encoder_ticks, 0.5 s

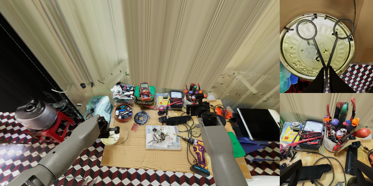R joints 5 -8 0 98 -1 -40 0, 606 -285 227, 80 -7 -60, 1 -99 13, 89. L joints 14 40 -42 -77 -36 22 67, 470 315 42, -5 -1 -100, -100 -4 5, 9. Torso joints -275. Base. Camera 159 63 936, 62 1 -79, 0 -100 -2
2104,1951,2047,3163,2036,1593,2048,89,2212,2508,1566,1177,1641,2299,2806,9,-275,0,0,2048

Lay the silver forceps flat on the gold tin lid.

2104,1951,2047,3163,2036,1593,2048,89,2217,2491,1560,1216,1638,2283,2797,0,-275,0,0,2048
